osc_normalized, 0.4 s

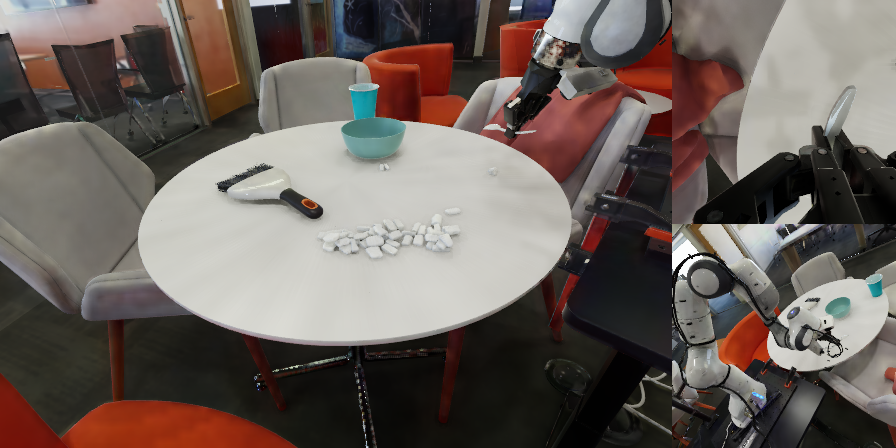R 448 -230 70, 29 -9 -95, 30 95 0, 9. Camera 184 625 371, 60 -58 -55, -73 -68 -7

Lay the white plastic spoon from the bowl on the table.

[-0.047, -0.020, -0.108, -0.001, -0.006, -0.088, 1.00]
